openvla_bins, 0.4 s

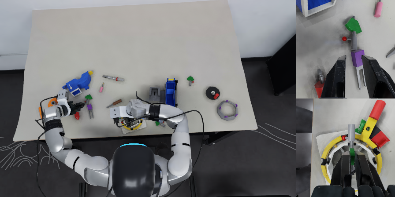R -105 93 1022, -32 37 87, -16 -93 34, 5. L -329 33 1062, 43 -17 88, 87 -18 -46, 20. Camera 1051, -1 -34 -94

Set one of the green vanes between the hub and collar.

128 130 135 128 128 128 0 128 128 128 128 128 128 64
